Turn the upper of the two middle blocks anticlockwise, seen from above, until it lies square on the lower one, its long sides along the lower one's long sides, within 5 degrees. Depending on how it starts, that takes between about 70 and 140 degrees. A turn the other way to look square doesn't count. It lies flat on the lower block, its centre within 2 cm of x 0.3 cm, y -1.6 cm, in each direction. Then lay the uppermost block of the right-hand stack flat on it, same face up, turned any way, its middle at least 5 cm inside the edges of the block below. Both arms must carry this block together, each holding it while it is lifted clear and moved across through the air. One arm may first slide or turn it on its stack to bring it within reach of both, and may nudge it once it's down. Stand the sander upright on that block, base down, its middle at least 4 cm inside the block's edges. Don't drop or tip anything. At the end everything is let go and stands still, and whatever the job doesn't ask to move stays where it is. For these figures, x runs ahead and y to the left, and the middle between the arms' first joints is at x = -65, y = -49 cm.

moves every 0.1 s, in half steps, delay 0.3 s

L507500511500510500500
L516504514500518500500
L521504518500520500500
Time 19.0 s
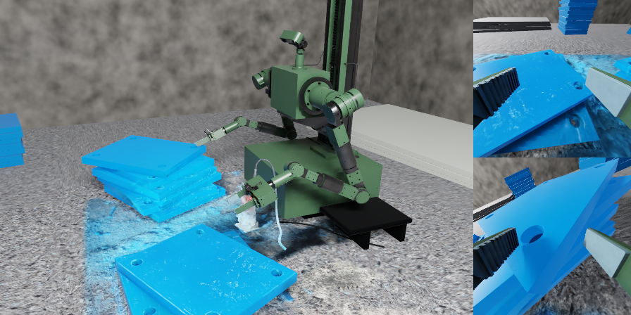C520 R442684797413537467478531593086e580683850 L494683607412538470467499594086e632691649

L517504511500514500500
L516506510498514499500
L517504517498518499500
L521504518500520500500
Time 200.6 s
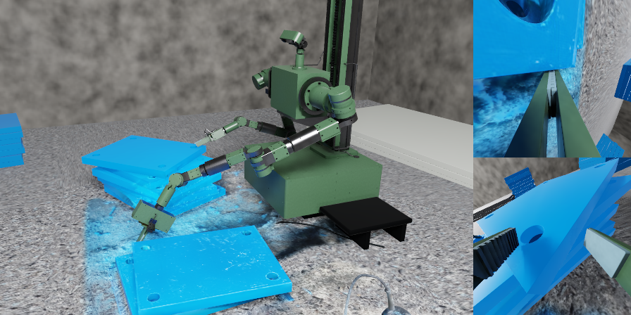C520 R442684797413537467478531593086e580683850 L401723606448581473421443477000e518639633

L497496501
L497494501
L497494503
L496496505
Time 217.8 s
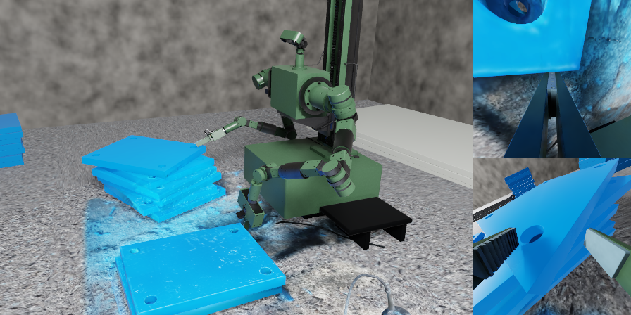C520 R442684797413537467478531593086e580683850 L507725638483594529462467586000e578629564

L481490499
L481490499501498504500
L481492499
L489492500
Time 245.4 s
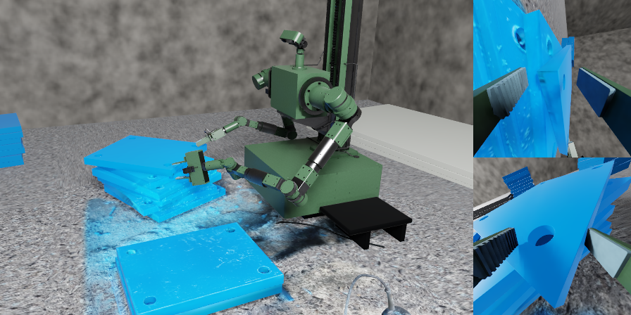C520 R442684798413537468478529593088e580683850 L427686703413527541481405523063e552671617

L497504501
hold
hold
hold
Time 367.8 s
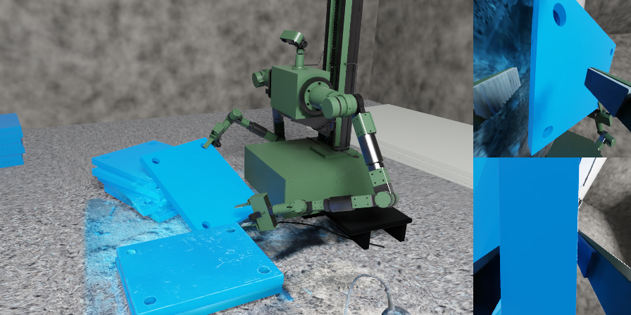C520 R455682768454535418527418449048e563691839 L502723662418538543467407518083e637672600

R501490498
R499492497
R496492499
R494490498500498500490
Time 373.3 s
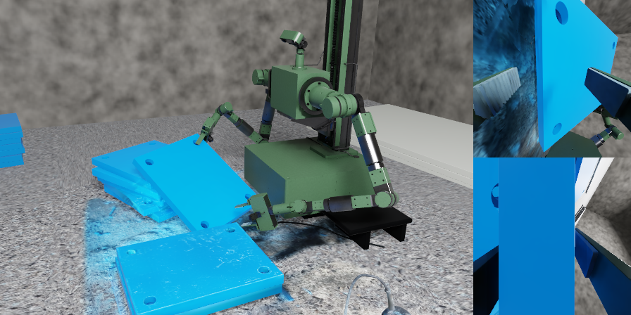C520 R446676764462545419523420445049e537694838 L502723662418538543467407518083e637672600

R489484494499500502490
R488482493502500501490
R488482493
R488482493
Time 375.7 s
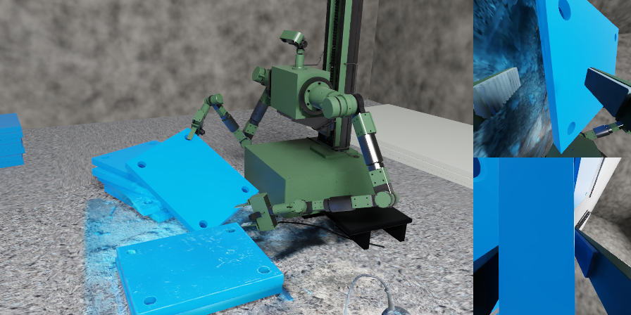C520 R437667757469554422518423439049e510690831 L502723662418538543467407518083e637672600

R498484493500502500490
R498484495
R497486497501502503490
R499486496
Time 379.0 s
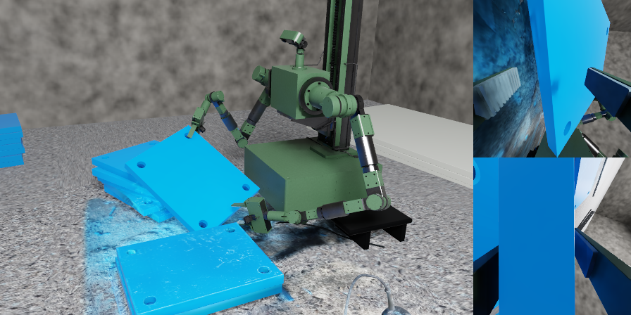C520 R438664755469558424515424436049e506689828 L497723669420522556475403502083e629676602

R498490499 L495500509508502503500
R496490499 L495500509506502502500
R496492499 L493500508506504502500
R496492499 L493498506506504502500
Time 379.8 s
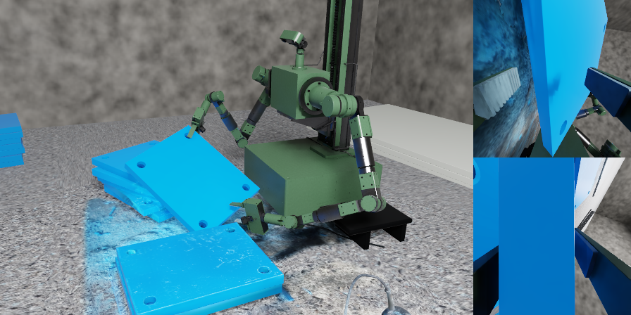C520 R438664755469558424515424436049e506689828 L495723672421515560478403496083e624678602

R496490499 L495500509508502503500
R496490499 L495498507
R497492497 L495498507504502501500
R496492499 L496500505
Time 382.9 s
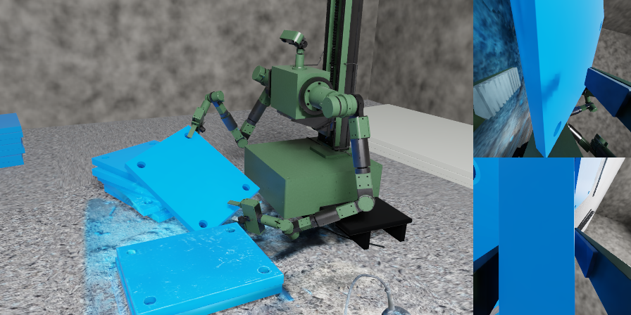C520 R438664755469558424515424436049e506689828 L493723675423509563480403489083e627686622

R498492499
R498490499
R496490499
R496492499
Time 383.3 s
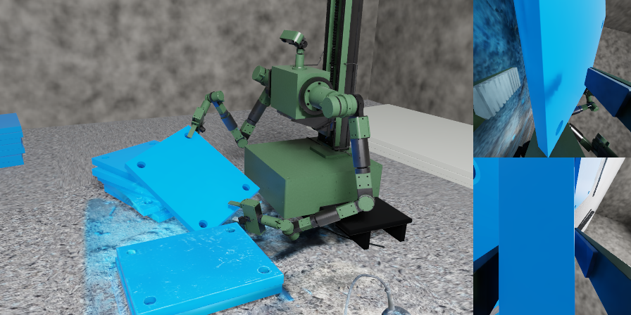C520 R438664755469558424515424436049e506689828 L493723675423509563480403489083e627686622

R496492499
R496490499 L499500508
R496490499 L498500516
R496492499 L489500517
R496492499 L484502515
R499492497 L484502515e483500489
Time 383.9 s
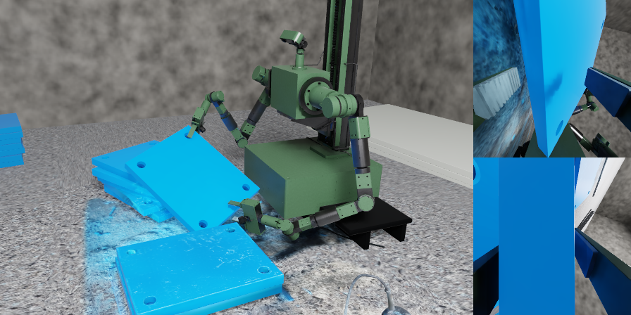C520 R438664755469558424515424436049e506689828 L493723676423508563480403489083e627687623

R496490499 L491500507e487498483
R496490499 L490500503
R496490499 L488502509
R496492499 L486500510
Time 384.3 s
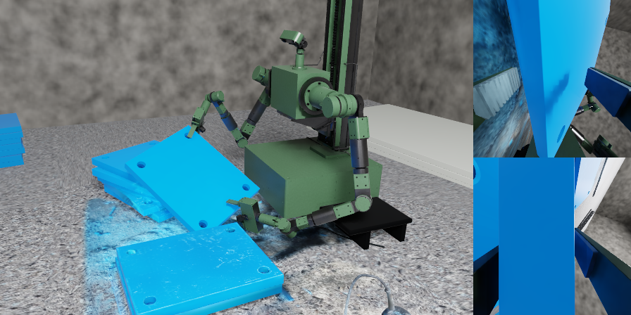C520 R438664755469558424515424436049e506689828 L491723680424508564480403489083e624687624

R496492499 L488500509
R496490499 L492500505
R496490499 L493500506e491498490
R496492499 L492502505e490498488
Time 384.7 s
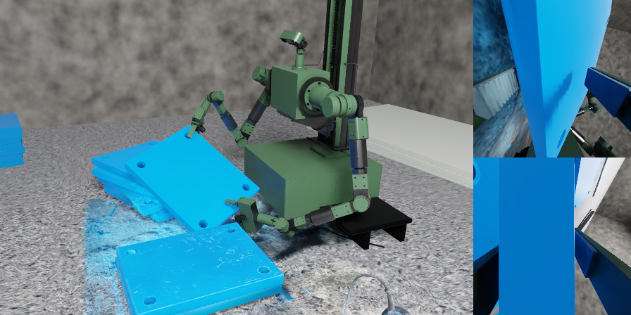C520 R438664755469558424515424436049e506689828 L489723681423509563480403489083e622688623

R496492499 L492502504
R498492499 L492500505
R499490497 L492500505
R496490499 L495500502
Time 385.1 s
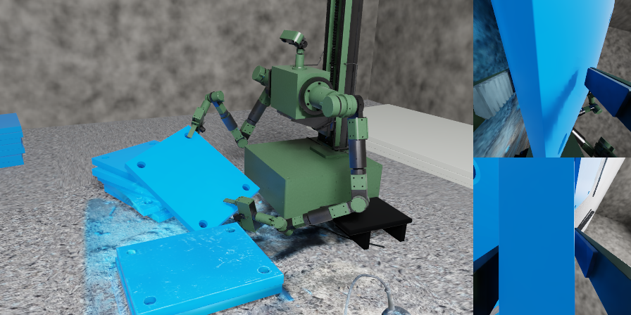C520 R438664755469558424515424436049e506689828 L488724683424508564480403489083e620688622

R496492499 L495500502
R496492499 L494500504
R496490499 L493500506
R496490499 L494500504
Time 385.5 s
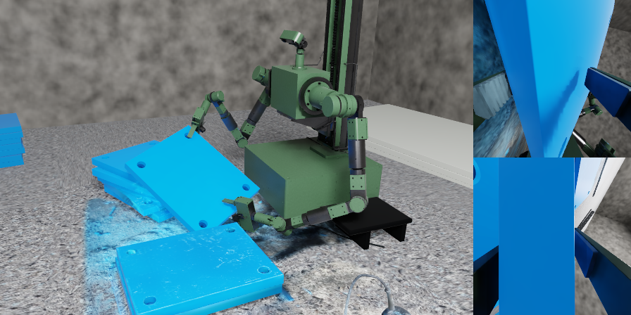C520 R438664755469558424515424436049e506689828 L486724683423509564480403489083e619688623

R496492499 L492500504e490498492
R496492499 L492500505e490498492
R497490497 L494500504
R496490499
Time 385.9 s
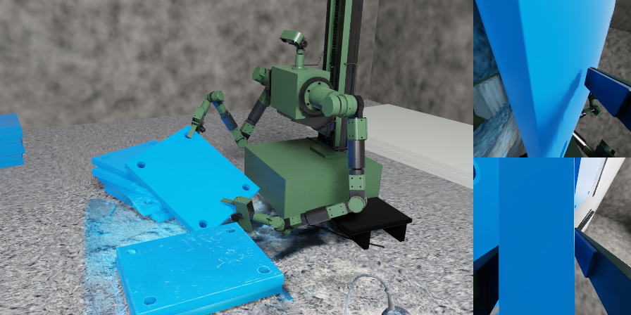C520 R438664755469558424515424436049e506689828 L485724685423508564480403488083e618688623

R498492499 L497500501
R498492499 L497500501500498500488
R496492499 L498498499500498500488
R496492499 L500498500500500500460
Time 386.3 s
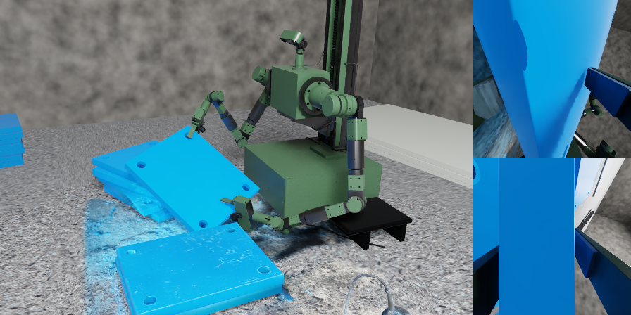C520 R438664755469558425515424436049e506689828 L484724685424509564480403489083e617688622

R497490497 L500500500500500500460
R497490497 L500500500500500500460
R496492499 L500500500500500500460
R496492499
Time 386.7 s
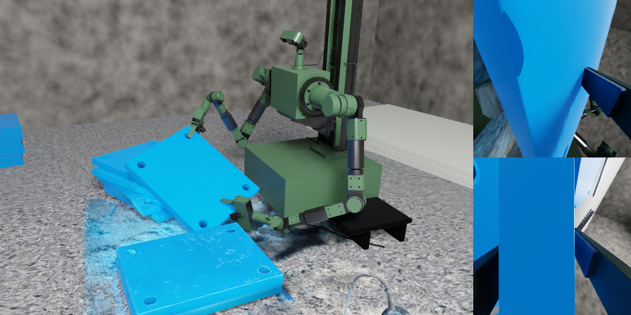C520 R438664755469558425515424436049e506689828 L484724685423508563480403489075e617689623

R496490499
R496490499
R498492499
R498492499
R496492499
R496490499
R496490499
R497492497
R497492497
R496490499
R496490499
R498492499
R498492499
R496492499 L500498500
R496492499 L500498500
R497492497 L500496500
R497494497 L498494499
R496494499 L498492499
R498494499 L500490500
R498496499 L500490500
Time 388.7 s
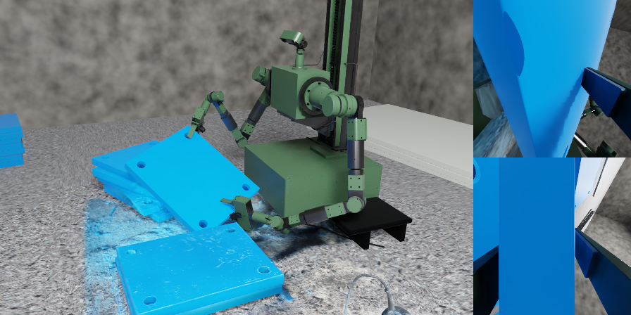C520 R438664755468557425515425436049e506689828 L484724685423509563480403489075e617688622

R499496497 L502490501
R496496499 L501490503
R496496499 L499488502
R496496499 L501490503e497494484
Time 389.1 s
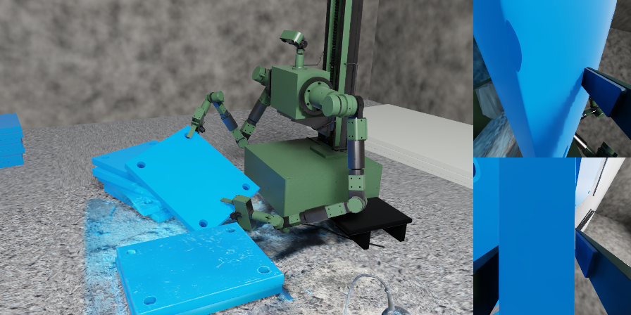C520 R437664756468557424515424436049e506689828 L484723685423510563479403490075e617688621

R496494501498500499490 L501492503e497494484
R495494502 L501490503
R496496501 L501490503
R493496502496500501490 L503488503
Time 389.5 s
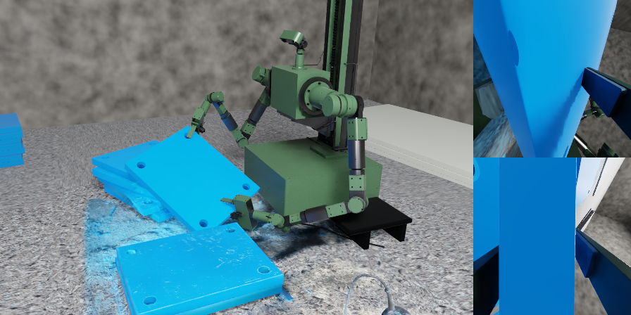C520 R437664755468557424515424437049e507689828 L485723685423511563478403490075e617687619

R493496502 L503486503500500500490
R493496502496498499490 L503486503
R490496503 L505484504
R490496503498500499490 L504484506500502500490
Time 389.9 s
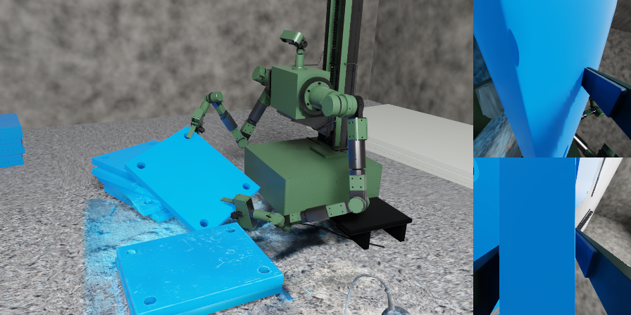C520 R437665756469556423515423438049e506689828 L485722685423512562478403491075e618687618

R492496505498500499490 L502484505
R492496505496500499490 L503484503
R490498505 L502484505
R490498505498500499490 L502484505499500502490
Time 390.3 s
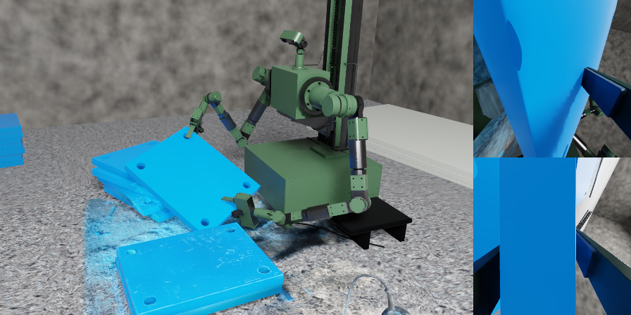C520 R436665756472556422514422439048e506688829 L486721685423513562476403491075e619686617

R490496505496498499490 L504482506e500492483
R490496505 L504482506e499492480
R492498504496500499490 L503482503500502500490
R492498504 L503482503
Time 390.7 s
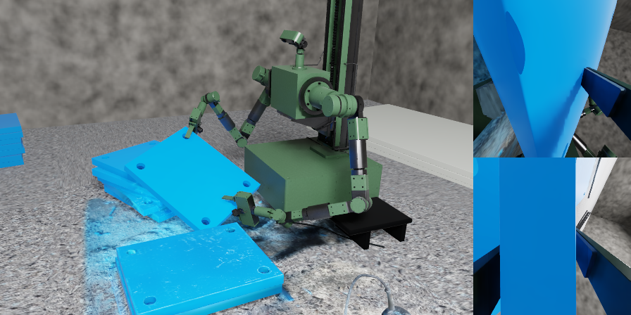C520 R435665756473555421514421441048e505688829 L486720686423514562476403491074e619686616

R490498505498500499490 L502482505
R490496505498500499490 L502484505
R490496505496500499490 L502484505500500500490
R490498503 L502482505
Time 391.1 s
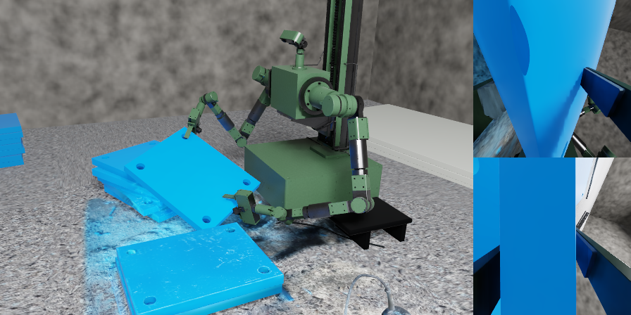C520 R434666757475554420512419442048e505688830 L487718686423515562475404492073e619684612

R490498503499500497490 L502482505
R492496505497500497490 L502482505
R492496505 L502482505
R493498502 L501486503
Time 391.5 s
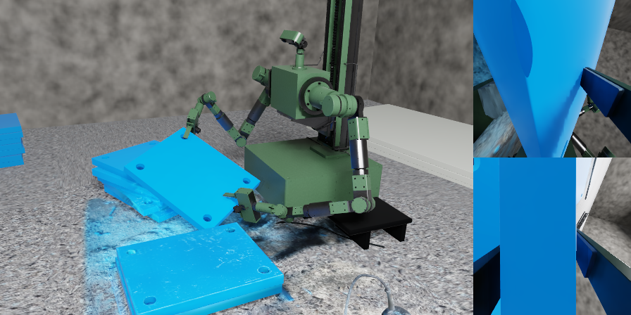C520 R432666758477553419512419443048e504688830 L488717687423516562474404492072e619684611

R492498504498500499490 L501486504
R492498505 L502482505500502500490
R492496504 L502486505e497494486
R493496502498500499490 L501486503
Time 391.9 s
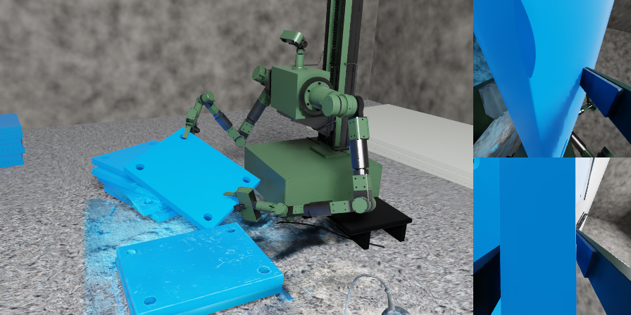C520 R431666758478553418511418444048e503687830 L488716687423516562474404492071e619683610

R492498504497500497490 L502484505
R492496504 L502486505
R492496504 L501486504
R492498504498500499490 L501484504
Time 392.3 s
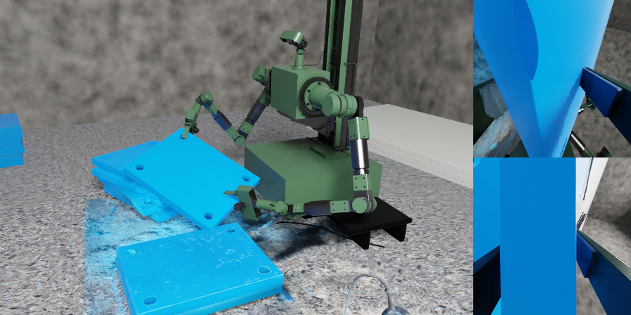C520 R431667759480552417510417445048e502687830 L489714687423517562473404493071e619682609

R492498504 L501484504
R492498504498500499490 L502486505500500500490
R493498502 L501486503
R495496502 L501486503
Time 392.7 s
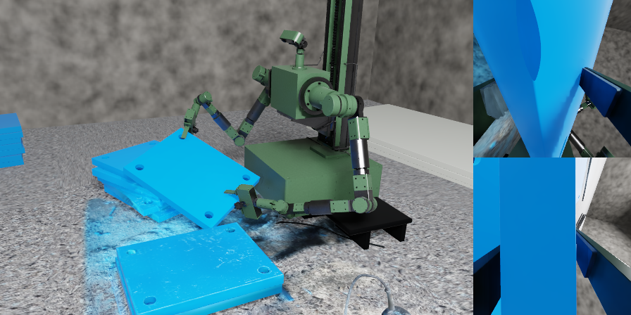C520 R430667759481552417509416446048e502687831 L489713688423517562473404493070e619682608

R495496502498502499490 L501488503
R495496502 L499490502
R496496501 L499490504
R497496501 L501490504
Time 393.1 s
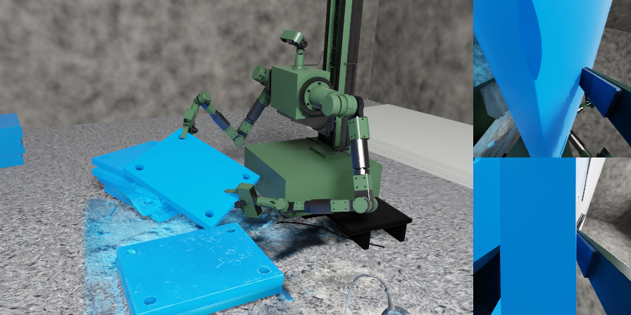C520 R429667759481551416509416446048e502687831 L489712688423518561472404493070e619682608

R497496501 L499492502
R496496501 L499494502
R495496502 L499494502
R497496501 L499494502
R497496501 L499496502
R497496501 L499496502
R496496501 L500496500
R496496501 L502496501
R497496501 L499496502
R497496501 L499496502
R497496501 L499496502
R495496502 L499496502
R495496502 L499496502
R495496502 L499494504
R494496504498500499490 L501492504
R494496504 L501492504
R494498504497502497490 L501492504
R492498505 L501490504
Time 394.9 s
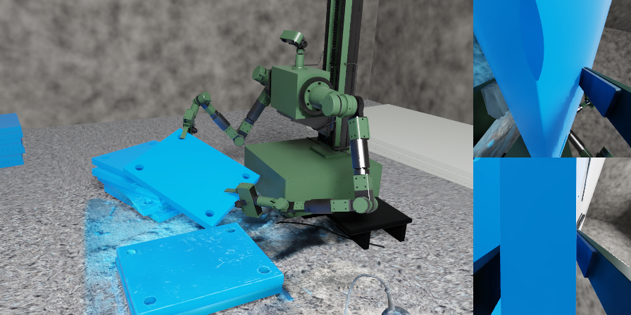C520 R429667760481551416509416447048e501687831 L489712688423518561472404493069e619682607

R492498505497500497490 L501488504498500499490e492494486
R492498505 L501488504e490494486
R492498505497500497490 L501488504
R492498505 L501486504
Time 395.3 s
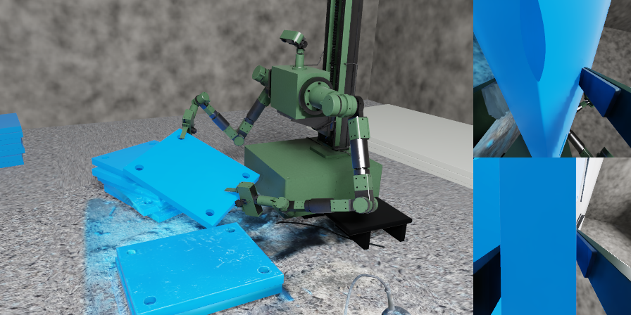C520 R428668760483550415508415448048e501686831 L490711689423519561472404494069e619681607

R492498505497502497490 L502486505
R492498505497500497490 L502486505501502498490
R490500505 L501486504
R492498504e496498501 L499490502e499498497
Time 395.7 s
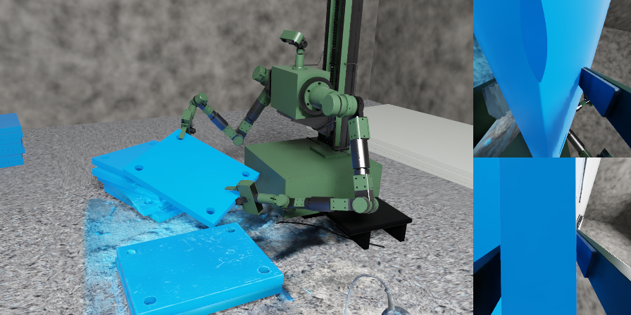C520 R427668761484549414507414449048e500686832 L490709690423520561471404494068e618681605

R494498504499502497490 L499490504
R495498502e496498501 L501492503e500500500
R494498504497500497490 L501492503
R495498502e496498501 L499492502e499500497
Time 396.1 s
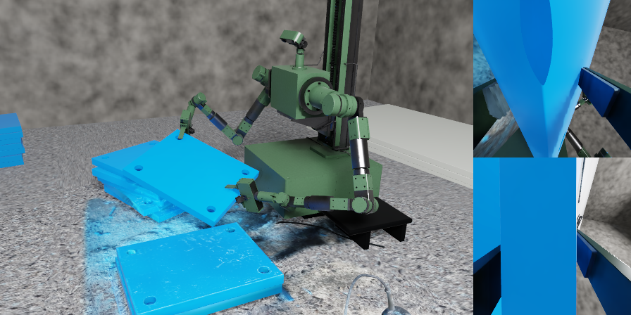C520 R426668761486549414507414450048e499686832 L490708690424520561470405494068e617680604

R492498504 L499490502500500500490
R495498502e496498501 L499492502e497498497
R495498502499502497490 L499490502
R492498504498500495490 L501488504501500498490
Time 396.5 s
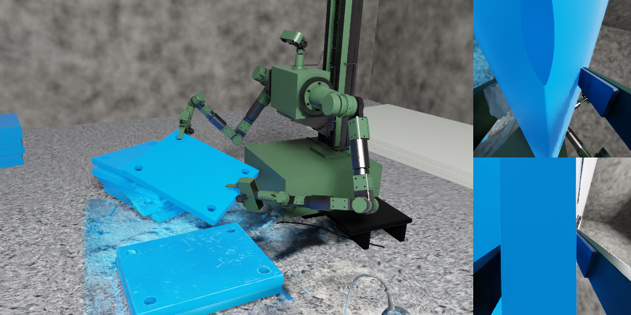C520 R425669762487548413506413451048e499685832 L490707691424521561470405494067e617680603

R494498504e496498501 L499492502e496498494
R494498504 L499492502
R495500502499502497490 L502488501
R495500502497502497490 L500486500498500499490
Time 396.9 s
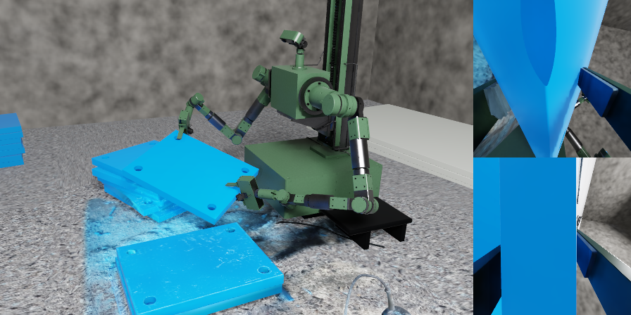C520 R424669762488547413505413452048e498685832 L491706691424521561469405494066e616679602

R494500504 L500488500
R494500504498502495490 L500488500
R495500502498502495490 L500488500501502498490
R495500502 L500488500
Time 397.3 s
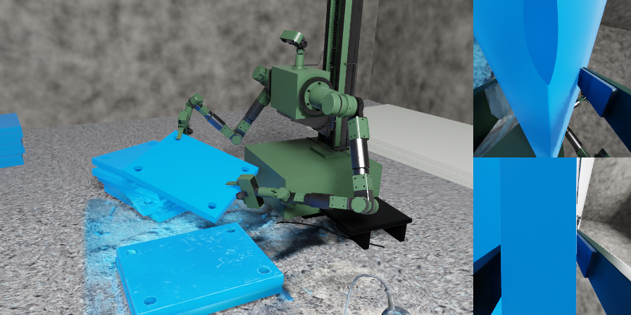C520 R424670763488547412504412453048e498685832 L491704691424522561468405495065e615678600

R495500502498502495490 L500488500
R496500505496502494490 L500488500
R497500503496502494490 L500488500
R495500502 L500488500499500497490
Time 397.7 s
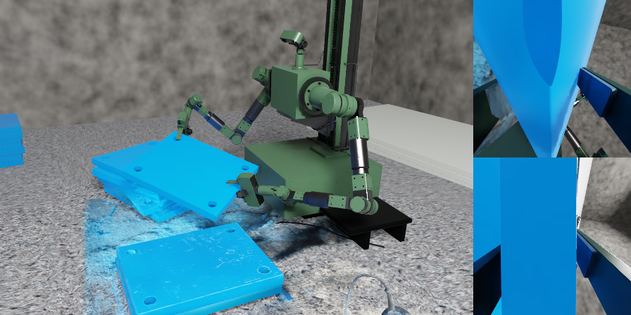C520 R423670763489546412502411454048e498685832 L491702691425523562467406496065e614677598

R495500502498502495490 L500486500
R495500502 L498486499e498498495
R495500502498502495490 L498490499
R497500503498502495490 L500488500
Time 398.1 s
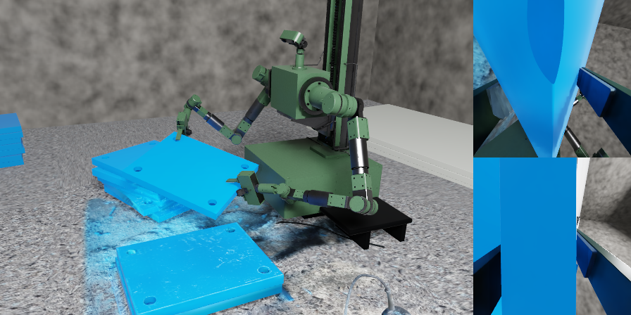C520 R423671763490544411500411455048e498685832 L491700691425524562467406497063e613675596

R497498503e499500502 L500492500e494496493
R495500502498502495490 L498492499499500497490
R495500502498502495490 L498488499
R497500503 L498486499e500500500
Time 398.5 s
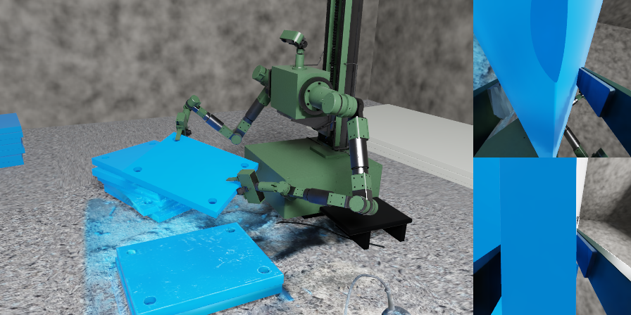C520 R422671764491544410499410456048e497685832 L492699691425525562466406497062e612675595

R497500503498502495490 L499488497e503502503
R495500502496502494490 L500488500501498498490
R495502502496502494490 L500488500
R497502503 L498488499
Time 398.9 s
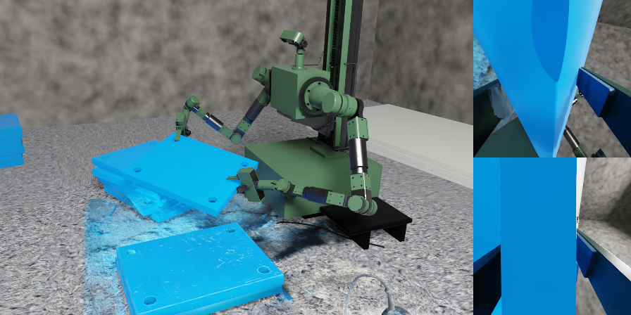C520 R422672764492543410497410457048e497685832 L492697691426526562465406498062e611674593

Re497498501 L498492499e489494490
R497498503498502495490 L498492499501498498490
R495500502498502495490 L498488499
R496498501e496498501 L498490499e493496495
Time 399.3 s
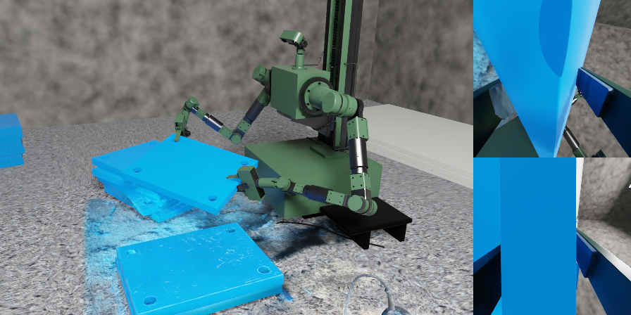C520 R421673764493541409496409459048e497685832 L492696691425527561465406498061e610673592

R497498501498502495490 L498492499501500498490
R497500503498502495490 L498490499
Re498498499 L498490499e496498499
R497500501 L498492499498498499490
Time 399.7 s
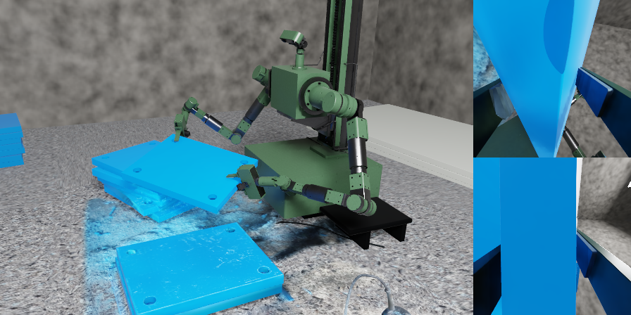C520 R421673764493541409494409460048e497685832 L492694691425528561464407498060e608672591

R497498501498502495490 L498494499
R497498501e497498501 L498494499e499498497
R497498501 L498492499
R497498501e497498501 L498494499e497496497
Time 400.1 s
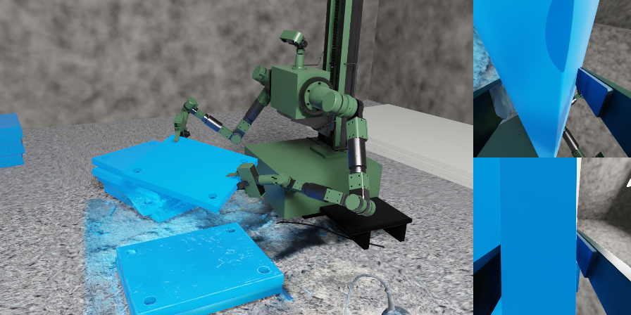C520 R421674765493540409494408460048e497685832 L492693691425529560463407499060e607671590

R497498503 L498492499
R497498503498502495490 L498492499
R497500501498502495490 L498490499
R497500501 L498488499501500498490
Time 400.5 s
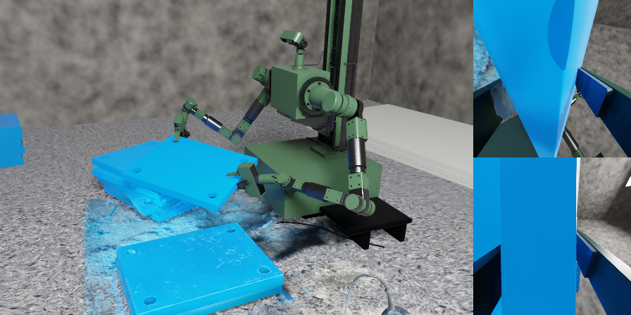C520 R421674765494540408493408461048e497685832 L492693691425529560463407500060e606671589

R497498501498502495490 L498492499
R497500501 L498492499
R497500503 L498490499500498500490
R497500503498502495490 L498490499
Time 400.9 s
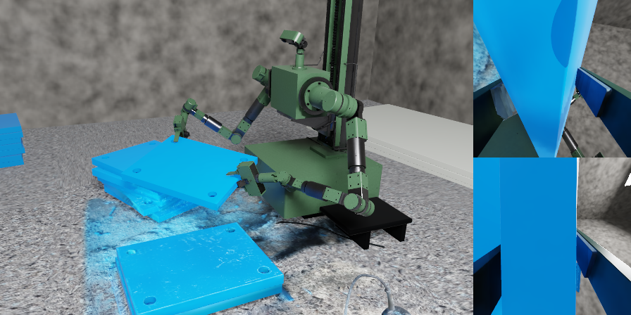C520 R420674765494539408491408462048e497685832 L492691691426530560462407500059e605670588

L498492499
L498492499501500498490
R497498501499500496490 L498492499
L498494499e501502503
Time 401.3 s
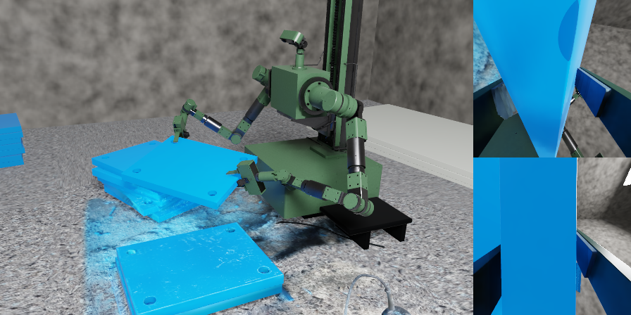C520 R420675765495538408490408463048e497685832 L492690691425530559462407500058e604670588

Le505508508
hold
hold
hold
